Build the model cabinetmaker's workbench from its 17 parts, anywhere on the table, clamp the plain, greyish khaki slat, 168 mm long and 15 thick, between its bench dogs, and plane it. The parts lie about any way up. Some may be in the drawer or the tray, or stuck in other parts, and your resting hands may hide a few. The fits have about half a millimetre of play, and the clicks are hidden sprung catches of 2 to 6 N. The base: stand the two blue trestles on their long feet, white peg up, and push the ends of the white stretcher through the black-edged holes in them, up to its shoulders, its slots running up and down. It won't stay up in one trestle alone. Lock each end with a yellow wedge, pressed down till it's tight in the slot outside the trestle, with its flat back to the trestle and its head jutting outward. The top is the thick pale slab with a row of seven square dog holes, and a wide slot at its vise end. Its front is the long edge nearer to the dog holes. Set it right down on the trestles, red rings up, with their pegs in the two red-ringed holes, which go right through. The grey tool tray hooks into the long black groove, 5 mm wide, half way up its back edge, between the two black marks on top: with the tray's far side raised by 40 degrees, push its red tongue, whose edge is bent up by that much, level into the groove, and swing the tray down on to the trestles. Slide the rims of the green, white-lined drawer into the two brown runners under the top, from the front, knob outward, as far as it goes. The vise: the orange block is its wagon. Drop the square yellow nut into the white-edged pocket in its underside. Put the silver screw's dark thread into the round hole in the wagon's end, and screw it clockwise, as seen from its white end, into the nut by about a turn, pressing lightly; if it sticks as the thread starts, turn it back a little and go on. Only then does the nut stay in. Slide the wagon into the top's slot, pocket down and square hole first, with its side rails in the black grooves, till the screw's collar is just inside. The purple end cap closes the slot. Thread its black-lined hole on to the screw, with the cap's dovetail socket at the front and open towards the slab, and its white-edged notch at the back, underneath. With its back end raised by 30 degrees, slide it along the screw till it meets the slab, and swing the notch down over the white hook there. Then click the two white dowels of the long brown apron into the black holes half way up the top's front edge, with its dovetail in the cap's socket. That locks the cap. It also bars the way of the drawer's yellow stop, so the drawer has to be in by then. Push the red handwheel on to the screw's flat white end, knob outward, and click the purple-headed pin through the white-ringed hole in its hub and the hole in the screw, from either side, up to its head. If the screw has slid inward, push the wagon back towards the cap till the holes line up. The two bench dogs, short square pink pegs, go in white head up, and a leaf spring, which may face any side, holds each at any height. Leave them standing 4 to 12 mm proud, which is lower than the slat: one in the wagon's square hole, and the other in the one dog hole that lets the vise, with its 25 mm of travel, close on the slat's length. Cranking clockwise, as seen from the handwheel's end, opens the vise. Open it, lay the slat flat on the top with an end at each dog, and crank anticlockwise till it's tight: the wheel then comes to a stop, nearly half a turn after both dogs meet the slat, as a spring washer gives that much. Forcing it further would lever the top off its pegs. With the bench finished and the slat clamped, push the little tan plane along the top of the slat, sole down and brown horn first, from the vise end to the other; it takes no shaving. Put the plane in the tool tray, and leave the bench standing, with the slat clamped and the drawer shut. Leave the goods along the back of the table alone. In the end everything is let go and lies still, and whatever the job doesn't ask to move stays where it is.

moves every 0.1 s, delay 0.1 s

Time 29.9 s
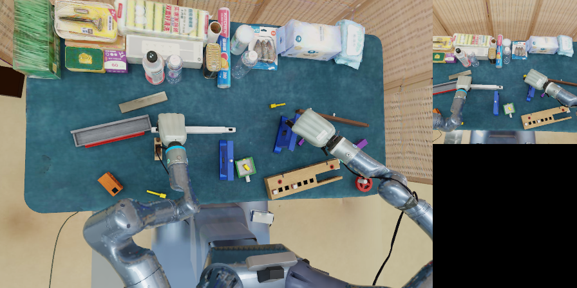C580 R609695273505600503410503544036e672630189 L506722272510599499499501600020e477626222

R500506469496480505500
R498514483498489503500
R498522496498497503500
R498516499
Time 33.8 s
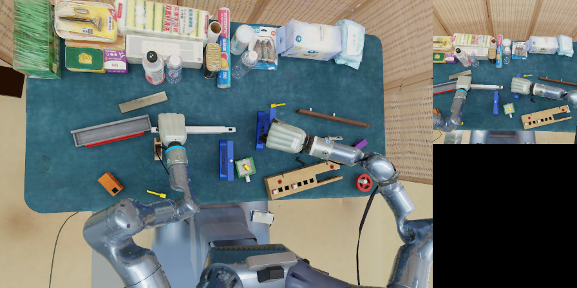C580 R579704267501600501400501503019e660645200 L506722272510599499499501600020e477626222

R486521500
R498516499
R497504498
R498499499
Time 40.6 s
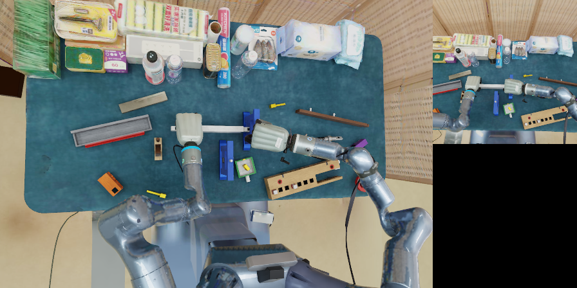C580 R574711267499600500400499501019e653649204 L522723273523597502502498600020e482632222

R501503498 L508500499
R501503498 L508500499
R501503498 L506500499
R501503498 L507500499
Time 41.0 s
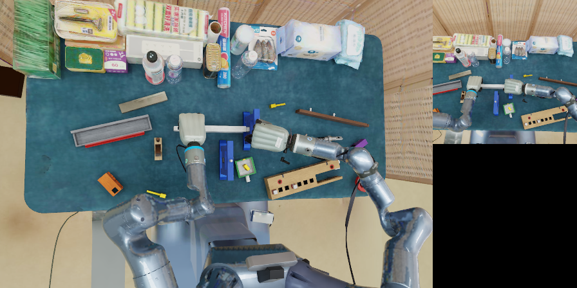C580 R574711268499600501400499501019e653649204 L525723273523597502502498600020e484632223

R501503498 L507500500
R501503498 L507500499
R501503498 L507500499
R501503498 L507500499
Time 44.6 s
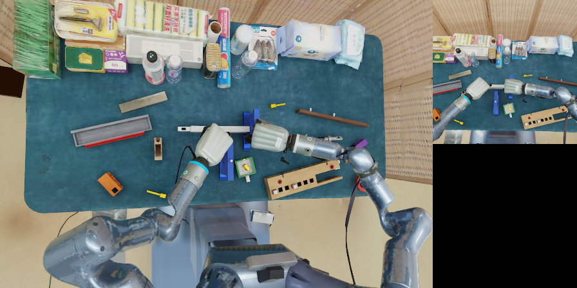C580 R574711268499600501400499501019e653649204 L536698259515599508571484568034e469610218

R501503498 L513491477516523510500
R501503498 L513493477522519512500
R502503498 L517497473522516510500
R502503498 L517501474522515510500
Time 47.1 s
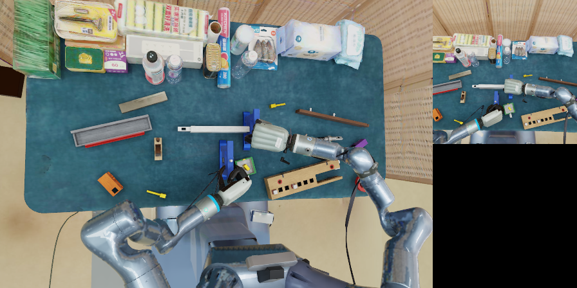C580 R574711268499600501400499501019e653649204 L551710241500571570600500500034e476635219

R502503498
R502503498
R502503498
R502503498
R502503499
R502503499
R502503498
R502503498 L500500500500500500461
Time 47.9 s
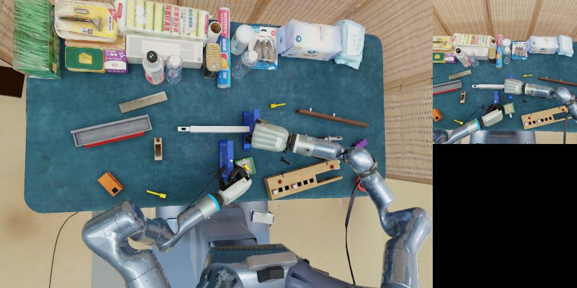C580 R574711268499600500400499501019e653649204 L551710241500571570600500500034e476635219

R502503498 L500500500500500500461
R502503498 L500500500500500500486
R502503498 L499500500500500500486
R502503498 L499500500500500500486
R502503499
R502503499
R502503498
R502503498
R502503498
R502503498
R502503498
R502503498
R502503499
R502503498
R502503498 L500490500
R502502499499500500490 L500480500
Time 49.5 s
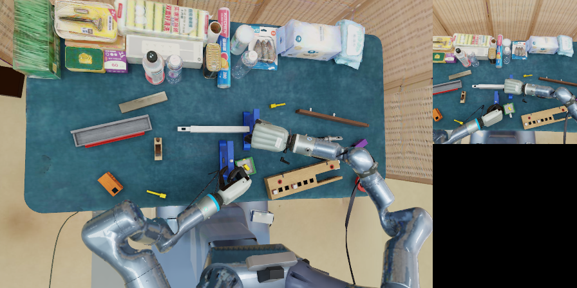C580 R574711268499600501400499501019e653649204 L551710241500571570600501500020e476634219

R502502499 L489469505499498498490
R502501499 L477464509497496496490
R502501499 L463465512495493495490
R502500499500500500490 L456468512493492494490
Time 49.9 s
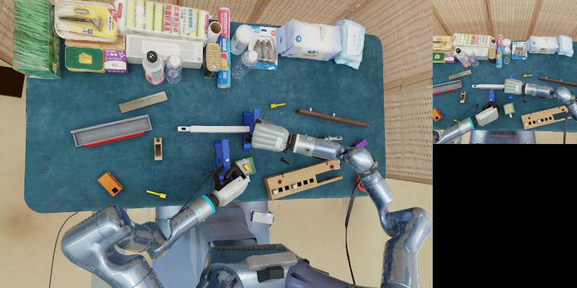C580 R574711268498600500400498501019e653649204 L543699242499576566600497505020e470622218

L452471513493492495490
R501500499 L452471513493492495490
R501499500 L452471512493492494490
R501499500500500501490 L452471513494492495490
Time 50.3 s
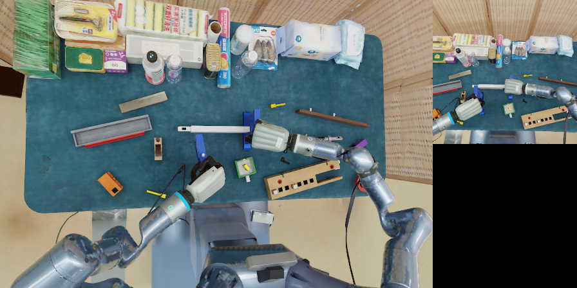C580 R574711267498600500400498501019e653649203 L523688246498584554598490519020e462603211

R501498500 L451473515493492495490
R500498500 L451475516492491494490
R500497501 L451482520502500500490
R500497501 L452489522511509506490
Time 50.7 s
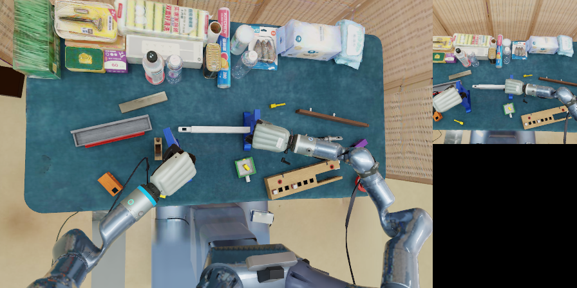C580 R575711267498600500400498501019e653649203 L499678253498589545594486531020e459593203

R500497501 L471514523514513508490
R499496501500500502490 L492534525516515509490
R499496501 L513546520512513506490
R499496502 L521547518510510505490
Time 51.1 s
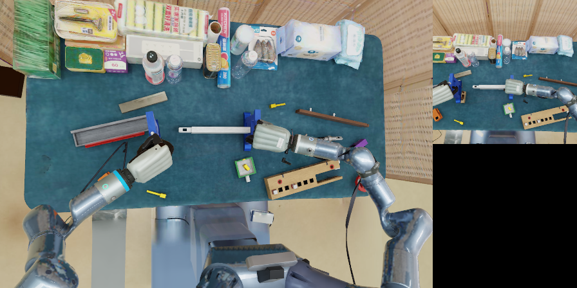C580 R575711267497600500400497501019e654649203 L491690263496578562599496511020e457607206

R498496502 L524545516508508504490
R499496501 L522542516508507503490
R499497501 L522528510505504501490
R500497501 L522516503
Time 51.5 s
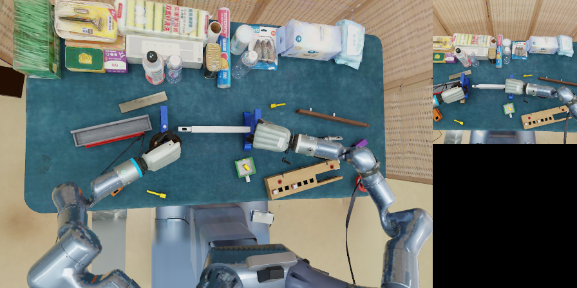C580 R575710267497600500400497501019e654649203 L500706269499571570600500501020e460624210

R500498501 L512510499
R500498501 L506499503
R499498501 L502497503
R499498501 L502497503
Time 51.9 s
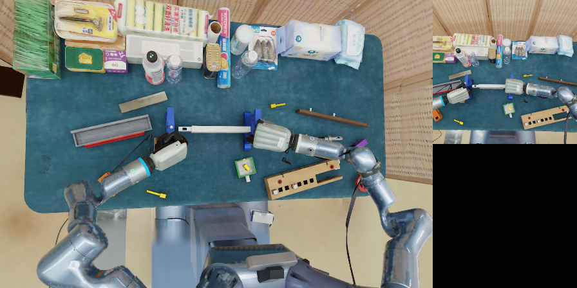C580 R575710267497600500400497501019e654649203 L502709268499572569600501501020e461627211

L502497503
L502497502
L502498502
L501499501
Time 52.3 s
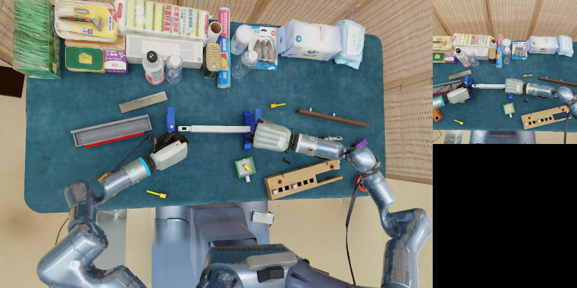C580 R575709268496600500400496501019e654649203 L503709268499572570600500501020e461628211

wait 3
L504503501503502498490
L507507502506504496490
L506506498503503497490
L504503497
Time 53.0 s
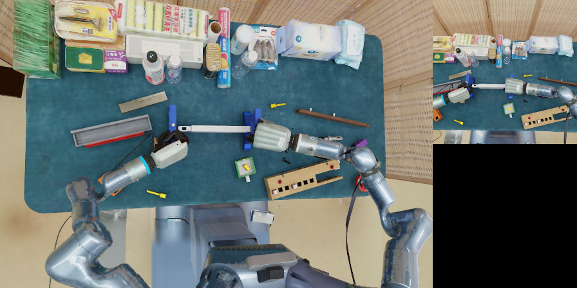C580 R575709268496600500400496501019e654649203 L504710269503568574600498498020e462633210

L501500499
hold
hold
L501500499
L502500498
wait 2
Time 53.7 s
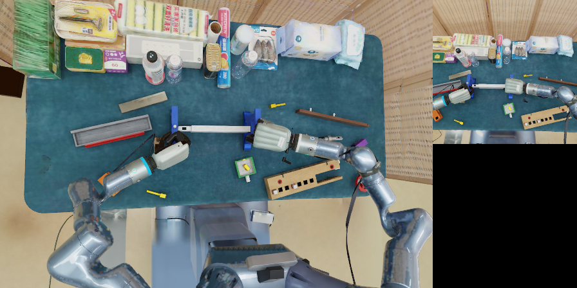C580 R575709268496600500400496501019e654649203 L505710269504568573600497497020e462634210

hold
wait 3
L502500500
L504500500501500500490
L505500501
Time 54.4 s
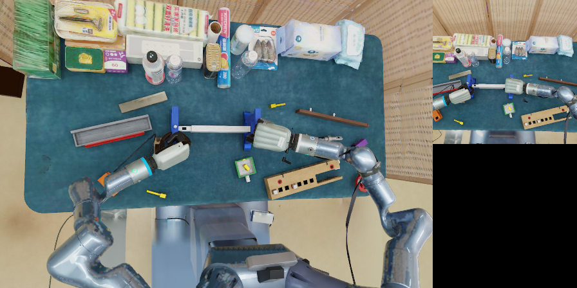C580 R575709268496600500400496501019e654649203 L505710269504568574600497497020e462633210

L506500500
L506500500
L505500500
L503500501
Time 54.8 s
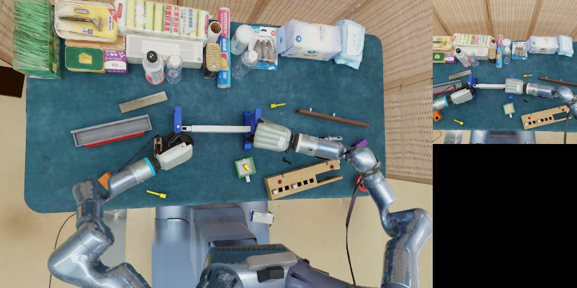C580 R575709268496600500400496501019e654649203 L508710269504567574600497497020e463633210

hold
hold
hold
L502500501
L505500500
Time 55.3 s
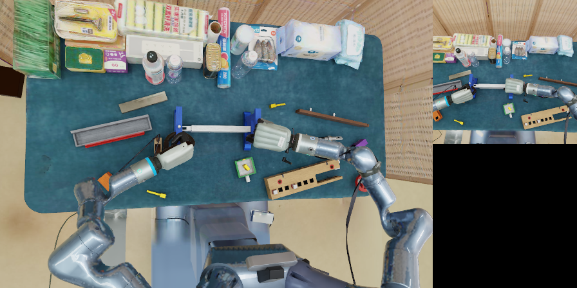C580 R575709268496600500400496501019e654649203 L508710269504567574600497497020e463633211

L507500500
L507500500
L506500500
L506500500
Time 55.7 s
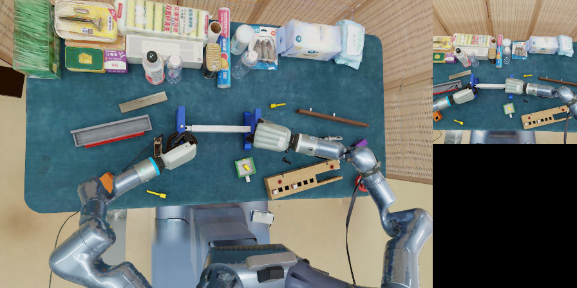C580 R575709268496600500400496501019e654649203 L511710269503567574600497498020e463632211

L507500500
L509500499
L509500498
L510500498
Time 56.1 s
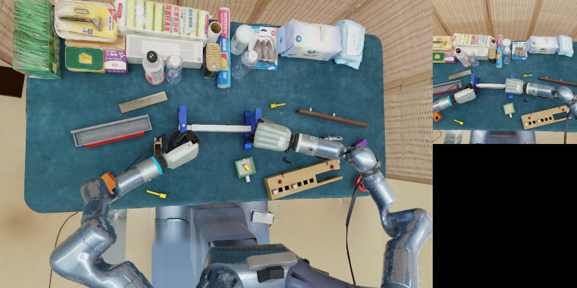C580 R575709268497600500400497501019e654649203 L512710269503567574600498498020e464632212

L507500499
L506500499
L506500500
L506500500
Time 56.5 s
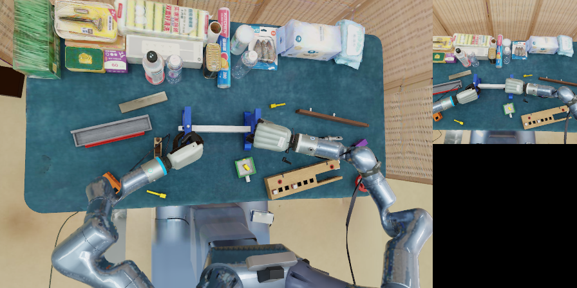C580 R575709268496600500400496501019e654649203 L516710269504567574600497497020e465631213

L506500500
L503500500
hold
hold
